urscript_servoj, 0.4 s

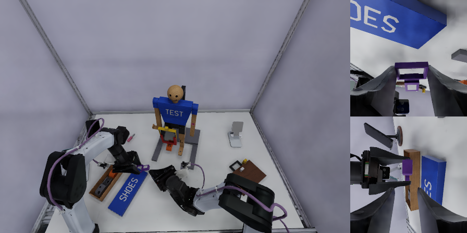R joints 62 104 37 47 27 93, 260 79 100, 80 53 -29, -18 -25 -95, 34. L joints -11 108 77 -67 16 -100, 299 166 75, -17 -25 -95, 99 -3 -17, 41. Camera -79 -18 836, 69 -1 -72, -2 -100 0
servoj([1.0760, 1.8168, 0.6483, 0.8205, 0.4643, 1.6188]) # right
rq_move(159) # right
servoj([-0.1985, 1.8794, 1.3415, -1.1662, 0.2749, -1.7390]) # left
rq_move(139) # left

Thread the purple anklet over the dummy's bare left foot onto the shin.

servoj([1.0565, 1.8742, 0.7055, 0.8249, 0.4438, 1.6065]) # right
rq_move(158) # right
servoj([-0.1985, 1.8794, 1.3415, -1.1647, 0.2749, -1.7390]) # left
rq_move(255) # left
